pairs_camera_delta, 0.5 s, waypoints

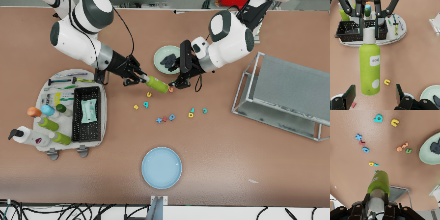R -91 -135 826, 66 26 71, 3 -95 32, 28. L 23 -141 858, -71 22 67, 1 -95 32, 70. Camera 1035, 1 -33 -95

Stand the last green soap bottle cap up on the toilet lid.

R: position x=-66 y=+20 z=+0 rotation rx=-0.4 ry=-6.2 rz=+0.7 grip=-27 | L: position x=+13 y=-5 z=-14 rotation rx=-0.1 ry=+0.2 rz=+0.3 grip=-1
